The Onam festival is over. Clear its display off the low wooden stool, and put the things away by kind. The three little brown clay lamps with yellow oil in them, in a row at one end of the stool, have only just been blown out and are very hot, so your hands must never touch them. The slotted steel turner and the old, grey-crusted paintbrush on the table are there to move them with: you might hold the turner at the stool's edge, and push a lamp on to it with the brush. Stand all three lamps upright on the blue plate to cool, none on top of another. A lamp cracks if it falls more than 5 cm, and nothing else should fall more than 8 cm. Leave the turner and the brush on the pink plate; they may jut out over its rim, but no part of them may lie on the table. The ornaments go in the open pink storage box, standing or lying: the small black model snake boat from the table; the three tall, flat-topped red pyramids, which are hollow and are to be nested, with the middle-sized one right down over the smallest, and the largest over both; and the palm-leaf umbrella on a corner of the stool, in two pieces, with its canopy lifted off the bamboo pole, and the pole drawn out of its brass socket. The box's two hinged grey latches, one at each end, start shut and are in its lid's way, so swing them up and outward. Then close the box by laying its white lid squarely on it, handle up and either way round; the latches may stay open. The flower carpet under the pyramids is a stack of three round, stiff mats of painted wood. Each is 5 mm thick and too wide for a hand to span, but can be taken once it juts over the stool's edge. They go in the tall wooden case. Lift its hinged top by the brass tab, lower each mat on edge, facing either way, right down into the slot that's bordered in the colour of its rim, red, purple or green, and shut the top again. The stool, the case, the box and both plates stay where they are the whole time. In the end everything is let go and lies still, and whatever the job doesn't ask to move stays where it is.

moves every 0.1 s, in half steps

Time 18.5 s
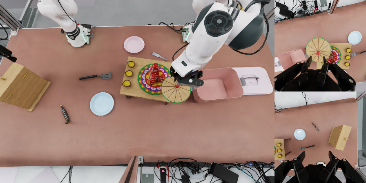C570 R345638342504600500401504513089e357592457 L548661323500600500402499519048e606606426

L502554487
L502546487
L501536489
L500522491
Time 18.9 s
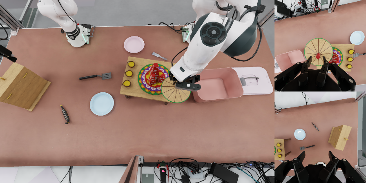C570 R345638342504600500401504513089e357592457 L549668322500600501402500519048e606606426

L500518491
L499516493
L499518493
L499520493
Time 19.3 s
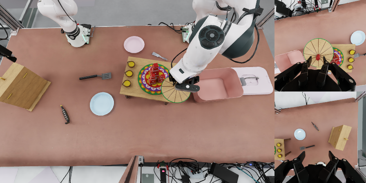C570 R345638342504600500401504513089e357592457 L549670321500600501402500519048e607606426

L498520495
L498514495
L500508496
L500502496
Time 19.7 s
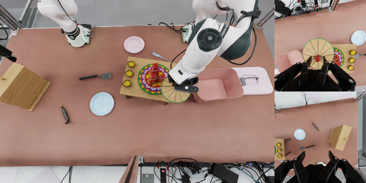C570 R345638342504600500401504513089e357592457 L549672321500600501402500519048e607606426

L501500494
L501498494
L500498496
L500500496
hold
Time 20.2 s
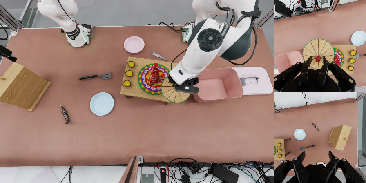C570 R345638342504600500401504513089e357592457 L549672321500600500402500519048e607606426

hold
hold
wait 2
L497500501500498500460
L497500501500498500460
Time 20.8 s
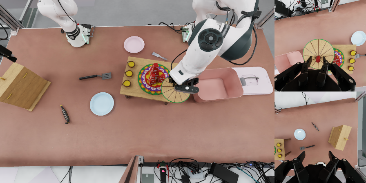C570 R345638342504600500401504513089e357592457 L549672321500600500402500519040e607606426

L497500501500498500460
L497500501500498500469
L497500501500498500484
L497500501500498500484
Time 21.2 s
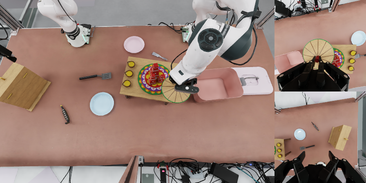C570 R345638342504600500401504513089e357592457 L549672321500600500402500519017e607606426

L497500501500498500484
hold
hold
hold
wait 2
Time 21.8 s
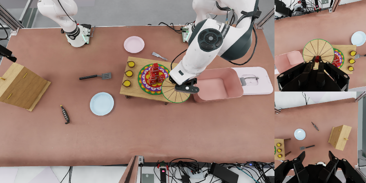C570 R345638342504600500401504513089e357592457 L549672321500600500402500518017e607606426

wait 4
L501476498
L501450498
L503426499
L505408503
L533420510500490500490
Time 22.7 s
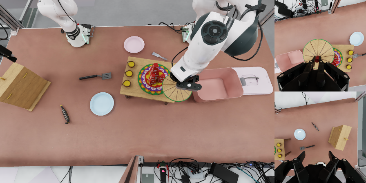C570 R345638342504600500401504513089e357592457 L549665321499600499402499518017e607605426

L559440515500480500490
L567462517503478499490
L583480527504474500490
L587490536505470503490
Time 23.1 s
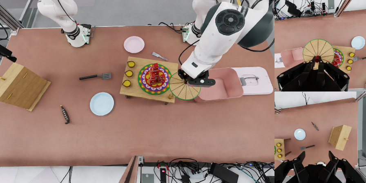C570 R345638342504600500401504513089e357592457 L558659321502600498400502506017e609603430

L593498541505466504490
L569498536503474504490
L569504536502474505490
L568510538501472507490
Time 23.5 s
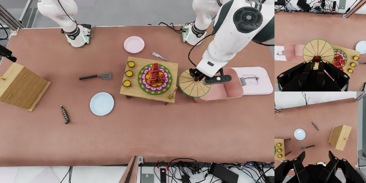C570 R345638342504600500401504513089e357592457 L571660325503600500400503492017e613599436

L576518537501468507490
L558514531499476506490
L558520531499476506490
L558524533499472506490
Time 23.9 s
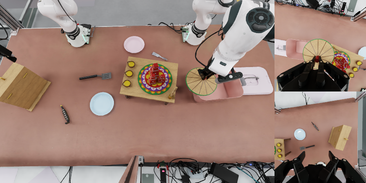C570 R345638342504600500401504513089e357592457 L581663328502600500402502480017e616596442

L566532534499468506490
L551524527499476506490
L555526529499476506490
L557528530499472506490
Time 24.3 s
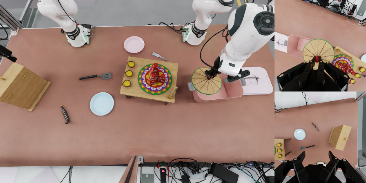C570 R345638342504600500401504513089e357592457 L590668331503600500406502467017e618594447

L565534532499468506490
L550524525499476506490
L554526526499474506490
L556526527499472506490
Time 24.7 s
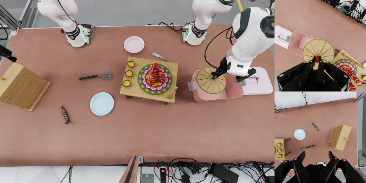C570 R345638342504600500401504513089e357592457 L602675334503600501412503452017e620593452

L564530529497468505490
L549522524497476505490
L550524525497474505490
L553524524497472505490
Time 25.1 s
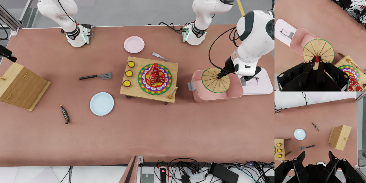C570 R345638342504600500401504513089e357592457 L612681337503600501420503440017e621593455

L563530526497468505490
L549520522497476505490
L552522521497474505490
L554524522497472505490
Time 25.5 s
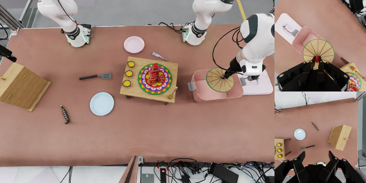C570 R345638342504600500401504513089e357592457 L621687341503600501429503430017e622592457

L562528524497468505490
L548520519497476505490
L553522519497476505490
L555522520496472505490
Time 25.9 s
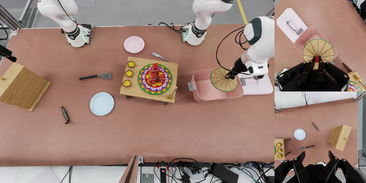C570 R345638342504600500401504513089e357592457 L631693344502600501439502420017e623592458

L563526522496468505490
L549518517496476505490
L549524517496476503490
L548532517496476503490
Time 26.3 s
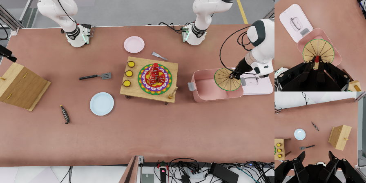C570 R345638342504600500401504513089e357592457 L641699347502600501451502413017e625592459

L550538516496474503490
L543556512498478504490
L534570508498484504490
L522578500499488502490
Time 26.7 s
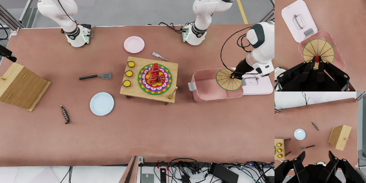C570 R345638342504600500401504513089e357592457 L647708350501600500460500408017e626592458

L511588492499494502490
L504594487
L503598486
L503572486
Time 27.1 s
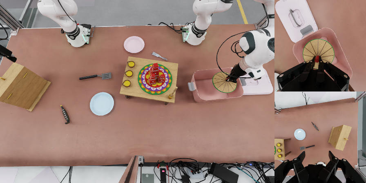C570 R345638342504600500401504513089e357592457 L648722351502600500462500408017e627593452

L504572487
L505574485
L505582485
L504568487
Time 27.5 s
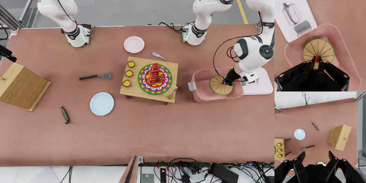C570 R345638342504600500401504513089e357592457 L648733351502600500462500408017e628595444

L504568487
L503560486
L503554486
L502548487
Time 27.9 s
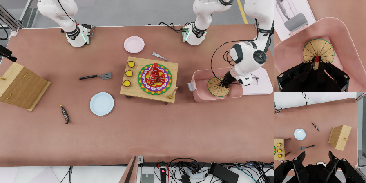C570 R345638342504600500401504513089e357592457 L649742350502600500462501408017e629598438

L502542487
L502528487
L502524487
L502520487
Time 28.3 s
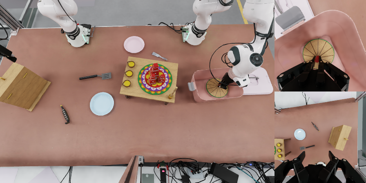C570 R345638342504600500401504513089e357592457 L649747351502600500462501408017e629600434

L502520487
L502520487
L502522487
L502520487
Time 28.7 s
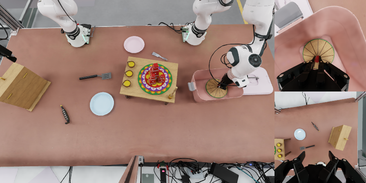C570 R345638342504600500401504513089e357592457 L649749350502600500462501407017e630600432

L502518487
L501514489
L501510489
L502508487
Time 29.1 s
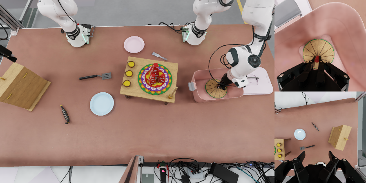C570 R345638342504600500401504513089e357592457 L649750350502600500462501407017e630601431

L502506487
L502506487
L502506487
L502504487
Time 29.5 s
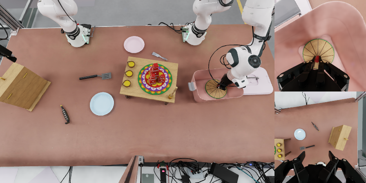C570 R345638342504600500401504513089e357592457 L649751350501600500463500407017e630601431

L503502490
L501500494
hold
hold
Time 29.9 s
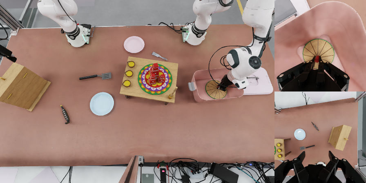C570 R345638342504600500401504513089e357592457 L649751349501600500462500407017e630602430

hold
L499496502
L499496502
L499496502
L499496502
L499496502
L499496502
L498498504
L498498504
L498498504
L498498504
L498498504
L498498504
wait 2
L499496502500500500526
L499496502500500500526
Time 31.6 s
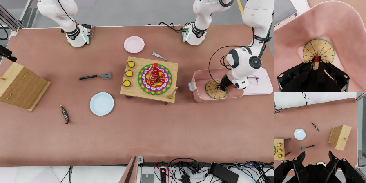C570 R345638342504600500401504513089e357592457 L649751349501600500462500407021e630602430

L499496502500500500526
L499498502500500500517
hold
L500504504
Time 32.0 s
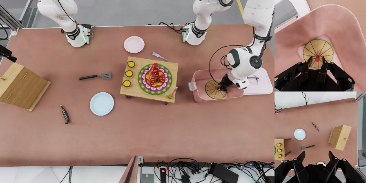C570 R345638342504600500401504513089e357592457 L649750349501600500462500407043e630602430

L500506504
L498506504
L499506502
L499506502
L500504500
hold
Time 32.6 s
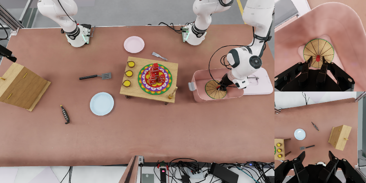C570 R345638342504600500401504513089e357592457 L649750349500600500462500407043e630601431

hold
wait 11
L501454498
L500404500
L500356500
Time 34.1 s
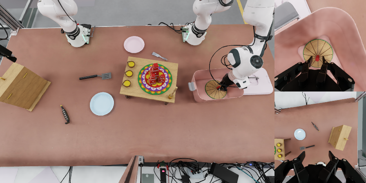C570 R345638342504600500401504513089e357592457 L649747348500600500462500407043e630600433

L499320506
L499352511
L497354516
L496358518
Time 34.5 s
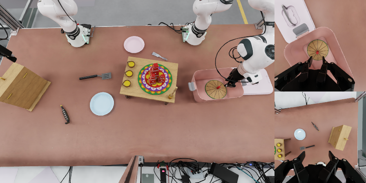C570 R345638342504600500401504513089e357592457 L649727347500600498462498407043e628595445

L473366509503496508500
L450370498502492514500
L426398488502488523500
L410426483503486526500
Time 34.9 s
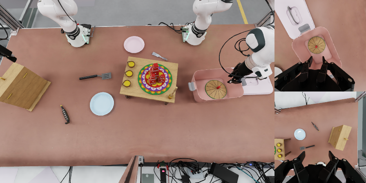C570 R345638342504600500401504513089e357592457 L642709346492600498465495406043e626593454

L404450482504484529500
L427468486503486521500
L427470486505486522500
L422470482506484525500
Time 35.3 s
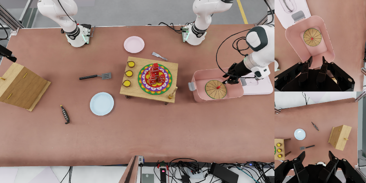C570 R345638342504600500401504513089e357592457 L630705343480598497471491405043e625593454

L410466479506484529500
L427470480506486523500
L425472477506486523500
L419472474507486526500
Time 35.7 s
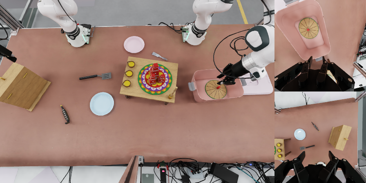C570 R345638342504600500401504513089e357592457 L619701340468595495478488403043e625593454

L409470471508484529500
L426474477509486522500
L425474477511488523500
L419472474511486528500
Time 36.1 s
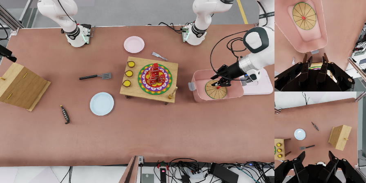C570 R345638342504600500401504513089e357592457 L607698337456590494486487402043e624593451

L409468471510486529500
L426474475510488525500
L423472476510490525500
L418470476511488528500
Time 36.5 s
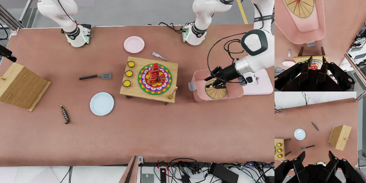C570 R345638342504600500401504513089e357592457 L596695333445583493493487401043e624594449

L409466471512488530500
L425472477513490524500
L423472476513490524500
L417470473514490527500
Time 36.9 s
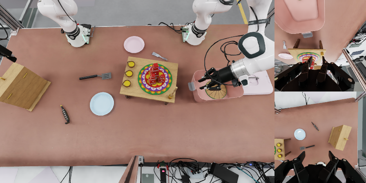C570 R345638342504600500401504513089e357592457 L584691329435576492500490401043e623595445

L408466471514490531500
L423472476513492524500
L420476477513492524500
L417476475512492526500
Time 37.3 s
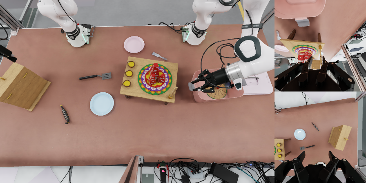C570 R345638342504600500401504513089e357592457 L573689326426567492505493400043e622596442

L406474474513492528500
L426480479512494521500
L426500482511496514500
L430512484508498511500
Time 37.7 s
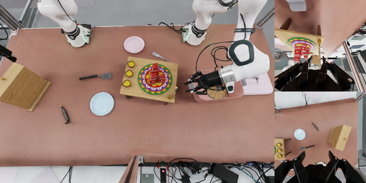C570 R345638342504600500401504513089e357592457 L562688324420560492508497400043e621598438

L432520485507498508500
L436522485506498505500
L450516484505498504500
L459510484
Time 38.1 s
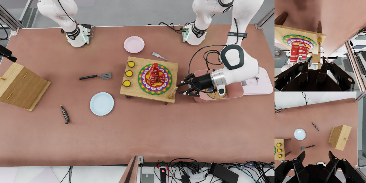C570 R345638342504600500401504513089e357592457 L554692323419558493508499400043e619599434

L467508486
L470506488
L471504490
L471504490
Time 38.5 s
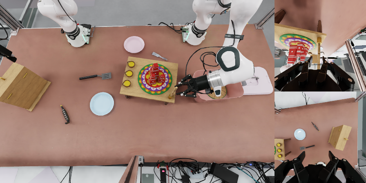C570 R345638342504600500401504513089e357592457 L551694323419558493508500400043e619600432

L474504490
L474504490
L476502490
L480500490
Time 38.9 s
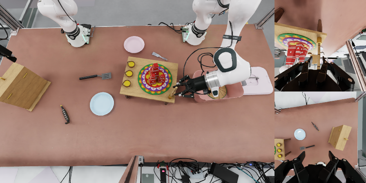C570 R345638342504600500401504513089e357592457 L548696322419558493509500400043e618601431

L485496490
L486494491
L489492490
L488492492
L490494493
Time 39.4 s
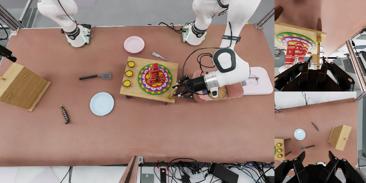C570 R345638342504600500401504513089e357592457 L547695322419558493509500400043e618601431

L494498495
L497500496
hold
hold
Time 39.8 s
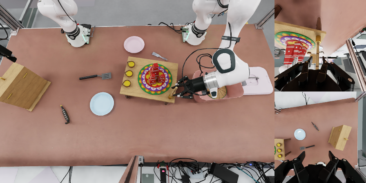C570 R345638342504600500401504513089e357592457 L546695321418557493508500400043e617601430

hold
hold
hold
L502498501500498500460
L502498501500498500460
